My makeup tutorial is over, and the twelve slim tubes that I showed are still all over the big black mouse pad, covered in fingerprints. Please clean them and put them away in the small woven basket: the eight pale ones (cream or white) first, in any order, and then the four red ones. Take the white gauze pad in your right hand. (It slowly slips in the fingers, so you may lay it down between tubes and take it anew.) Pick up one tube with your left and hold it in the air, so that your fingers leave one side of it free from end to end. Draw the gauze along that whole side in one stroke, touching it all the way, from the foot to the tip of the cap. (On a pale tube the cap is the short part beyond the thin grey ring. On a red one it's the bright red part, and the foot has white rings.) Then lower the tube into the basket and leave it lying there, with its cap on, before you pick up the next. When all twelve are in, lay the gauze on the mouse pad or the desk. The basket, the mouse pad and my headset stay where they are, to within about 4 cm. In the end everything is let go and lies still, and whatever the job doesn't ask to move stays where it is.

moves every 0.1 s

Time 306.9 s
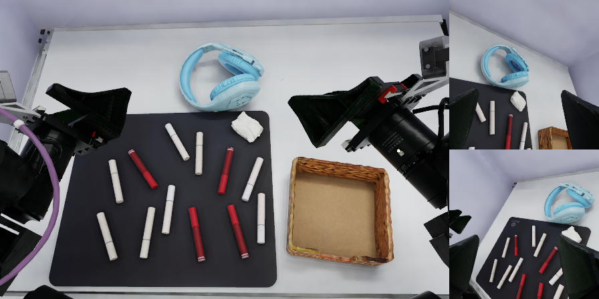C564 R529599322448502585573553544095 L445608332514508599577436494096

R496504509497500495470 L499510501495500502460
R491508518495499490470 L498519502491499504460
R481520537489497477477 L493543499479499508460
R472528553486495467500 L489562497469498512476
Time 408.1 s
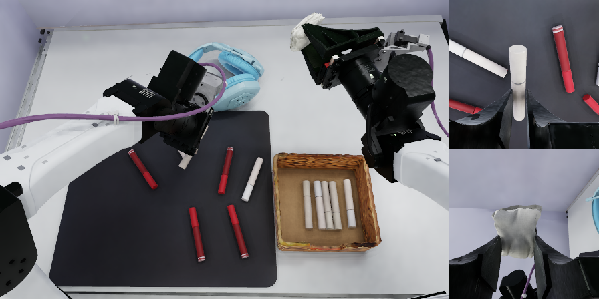C564 R533618365463500593504600502037 L478666340522588542585503448014

R486558514487498496490 L523444503559565498490
R478541504491495497490 L523440502564562499490
R457520487496490498490 L523431499571558500490
R439507476500485499490 L522425495575555501490
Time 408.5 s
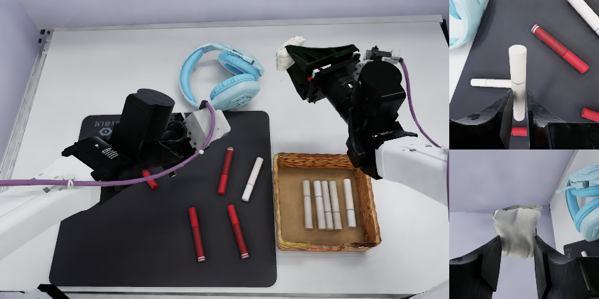C564 R526631365458511590506599491037 L482657333551564557545537419014

R431502467501483500490 L519422485580549503490
R432502464501483500490 L517420477582545504490
R440501464501484500490 L513424470580537504490
R445501465501485500490 L509425468576531503490
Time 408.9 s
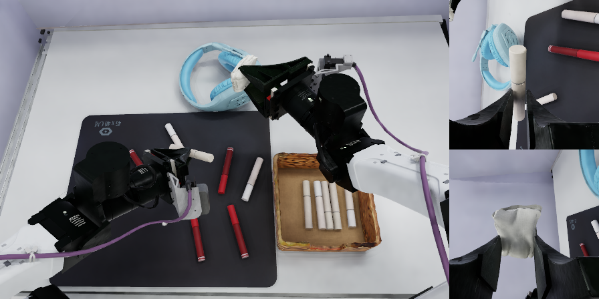C564 R504631354442511580508599492037 L484645321575529560511583446014

R451501466501487500490 L507432469566523501490
R454501466501487500490 L504439470557518500490
R460501468501489500490 L505450480542512498490
R464501470501490500490 L505460487528508497490
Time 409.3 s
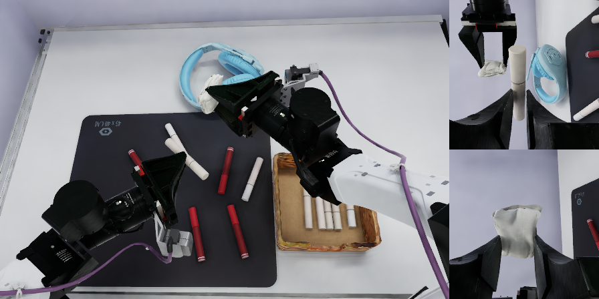C564 R490631343431511571509599494037 L484635312584505554503599486014

R469501473501491500490 L505468494518505497490
R472501475501492500490 L504475495512504497490
R477501478501493500490 L503479496509503497490
R479501480501494500490 L504480496508503496490
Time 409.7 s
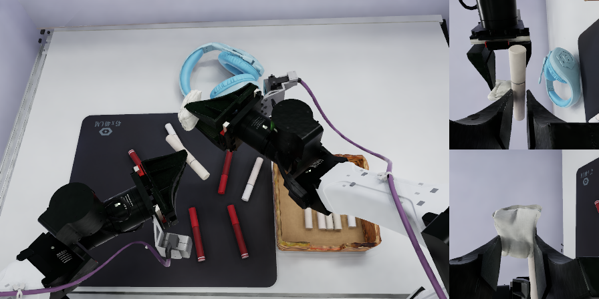C564 R481631336425511565509599494037 L485632311586501551502600494014

R484501485501495500490 L503482497507502496490
R487501488501496500490 L502486498505501497490
R490501491501497500490 L500492499
R491501493 L500497499
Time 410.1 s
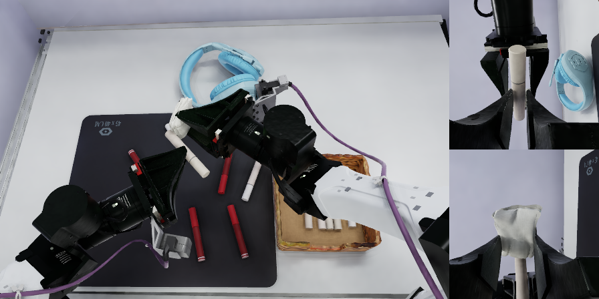C564 R478631332422511562510599495037 L485628310586495550506600500014

R493501495
R494501496 L500502501
R495501498 L500502501
R495501498 L500502501
R495501498 L500502501
R495501498 L500502501
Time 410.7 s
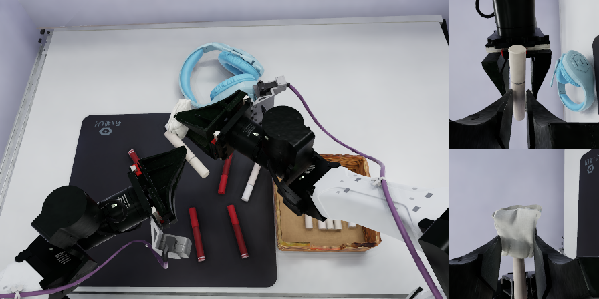C564 R478631332422511562510599495037 L485628310586495550506600500014

R496501498 L500502501
R496500498 L500502501
R496499498 L500502501
R497499497 L500502501
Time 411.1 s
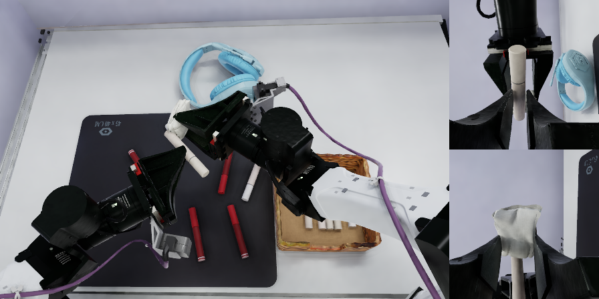C564 R477632332423511562510599495037 L485628310586495551506600500014

R497498497
R498498497
R498498497
R498498497
R498498497
R498498497
R498498497
R498498497
R498498497
R498498498
R498498498
R498498498
R498498498
R498498498
R498498498
R504498492
R510499486
R518499477
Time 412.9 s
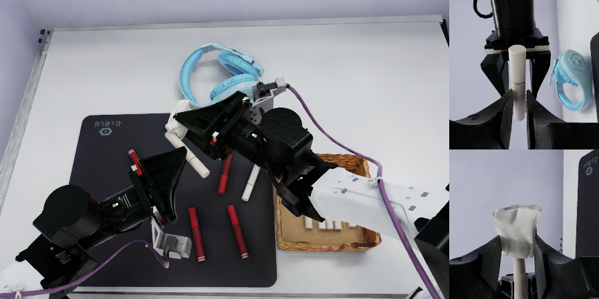C564 R478632331423511563510599496037 L485629310586496550505600499014

R526499469
R529499465
R529500466 L498498502
R528502467 L498499502
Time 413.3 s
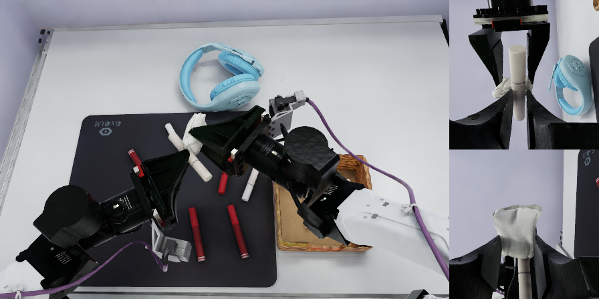C564 R485630322423509563509600496037 L487629309588496547505600499014

R528505467 L497499504500497500490
R529506467 L496499504500496500490
R529508467 L496499504500496500490
R529510469498499498490 L495499506500496500490
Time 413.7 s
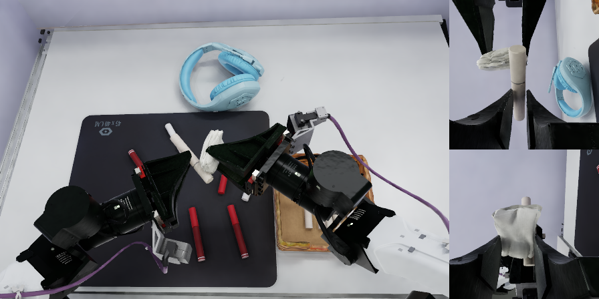C564 R492628314422507562507600498037 L487629308589496546505600499014

R529513470497499498490 L494499506500496500490
R533515493496505497490 L503498512490496497490
R539518518495512496490 L514497516480498494490
R551515558495525496490 L533497519463500490490
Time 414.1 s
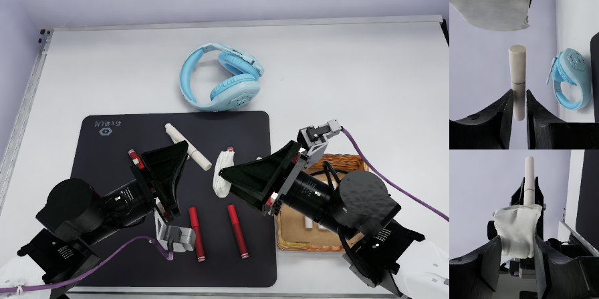C564 R498626305418505557506600500037 L487627315584498554508599492014

R561514583495533496490 L547501520449501486490
R568511593496536497490 L559509516436500483490
R570505595497536498490 L564519513427497482490
R574498591499535498490 L568529505421492483490
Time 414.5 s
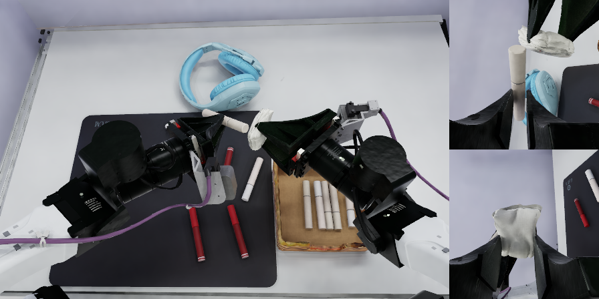C564 R514630328437511577509599493037 L503622326582512555525581446014

R579495587501534498490 L569534497419488484490
R585497582501534496490 L569538486418483486490
R590502579500534494490 L568540479419479487490
R595506573498533492490 L567544472420474489490
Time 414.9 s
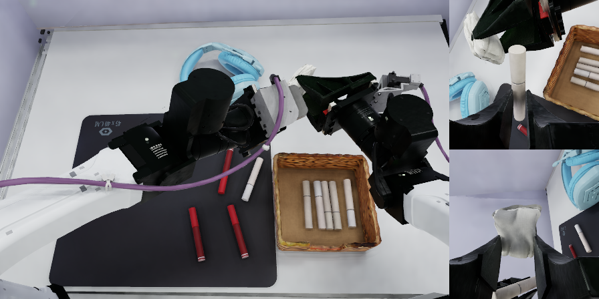C564 R534629350457512590509599491037 L525628332576538552546525415014

R600510568497533489490 L566546466421470492490
R605517561493532485490 L563551461424465495490
R608523555490531482490 L560554456427461497490
R611532546484530475490 L552564451432457501490
